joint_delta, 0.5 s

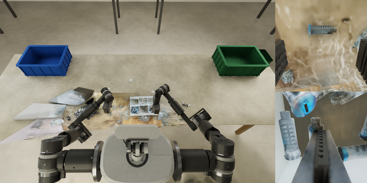R joints -49 83 49 -77 32 106 -53, 512 -166 28, -1 0 -100, 100 4 -1, 0. L joints -118 -87 138 -101 -25 117 -136, 494 236 79, -1 1 -100, 99 -17 -1, 57. Camera -146 1 1275, 57 -1 -82, 0 -100 1

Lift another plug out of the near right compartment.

R505505505502498507513500 L500500500500500500500499
